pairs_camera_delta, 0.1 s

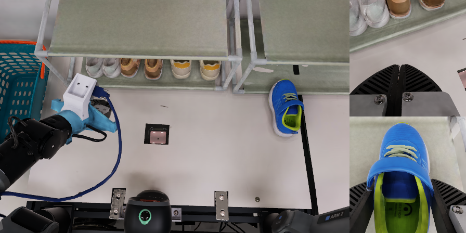R 531 -215 553, 3 -40 92, 100 4 -2, 62. L -190 -29 655, 21 -29 93, 93 36 -10, 0. Camera 846, 0 -29 -96

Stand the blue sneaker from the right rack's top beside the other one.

R: position x=-4 y=-4 z=-34 rotation rx=+3.5 ry=+1.6 rz=-0.6 grip=-40 | L: position x=+0 y=+0 z=+0
